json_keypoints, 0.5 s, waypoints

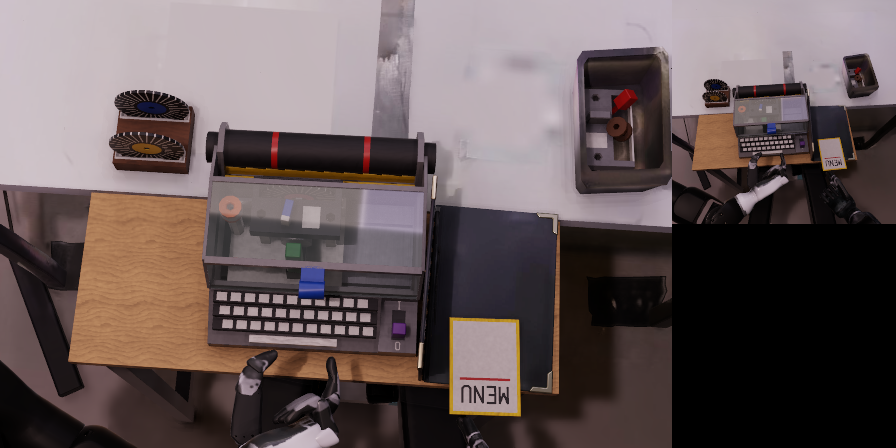R 285 -182 4, 99 8 12, 12 3 -99, 29, tips -28 90 161, -33 141 175, -34 100 113, -51 109 108, -69 116 101. L 336 11 138, 100 -2 -3, -3 -96 -26, 54, tips -11 99 154, -11 178 147, 8 124 97, 22 122 94, 44 125 93. Camera 157 -28 1267, 28 -1 -96, -2 -100 0
{"right": {"points": [165.9, -192.1, -10.7, 281.7, -182.9, 28.0, 287.5, -181.5, -20.6], "thumb": [-28.3, 90.2, 161.1], "index": [-32.7, 140.7, 175.4], "middle": [-34.5, 99.7, 112.9], "ring": [-50.7, 108.5, 108.0], "little": [-69.5, 116.0, 100.9]}, "left": {"points": [215.7, 13.3, 142.0, 334.5, -25.3, 128.2, 336.7, 46.5, 147.8], "thumb": [-11.1, 98.9, 154.3], "index": [-10.8, 178.0, 147.4], "middle": [7.6, 123.8, 97.0], "ring": [22.5, 122.4, 93.5], "little": [44.0, 125.0, 93.5]}}

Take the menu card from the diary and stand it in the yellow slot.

{"right": {"points": [169.3, -196.2, -9.4, 285.0, -186.5, 29.1, 290.9, -185.9, -18.5], "thumb": [-28.3, 90.0, 161.2], "index": [-32.7, 140.8, 175.4], "middle": [-34.4, 99.7, 112.8]}, "left": {"points": [215.9, 13.3, 142.0, 334.7, -27.4, 127.6, 337.0, 48.8, 148.4], "thumb": [-11.0, 99.8, 154.2], "index": [-10.8, 177.9, 147.4]}}
